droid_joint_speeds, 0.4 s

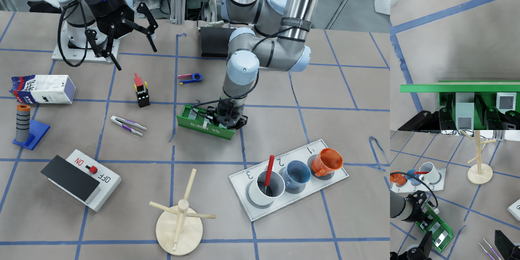R joints 96 -107 120 -132 -67 -11, 441 -90 336, 39 43 -82, 44 -87 -25, 88. L joints -99 -106 -127 -36 90 7, 425 168 15, 0 0 -100, -29 -96 0, 36. Camera 881 -1 772, -51 8 -86, 2 100 8

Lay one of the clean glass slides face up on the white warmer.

[0.00, 0.00, 0.00, 0.00, 0.00, 0.00, 0.00, 0.00, 0.00, 0.00, 0.00, 0.00, 0.02, 1.00]
